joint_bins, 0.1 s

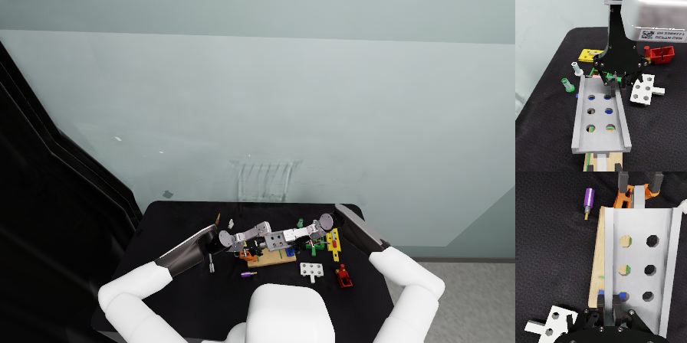R joints 88 42 -95 -82 27 9 60, 479 -82 181, 4 50 -86, 91 33 24, 9. L joints -69 57 76 -112 -51 41 -20, 455 57 212, 39 -59 -71, -91 -33 -23, 26. Camera -79 65 1197, 70 2 -71, 5 -100 3

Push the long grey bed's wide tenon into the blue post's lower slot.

128 128 128 128 128 128 128 0 126 134 126 124 126 129 124 99
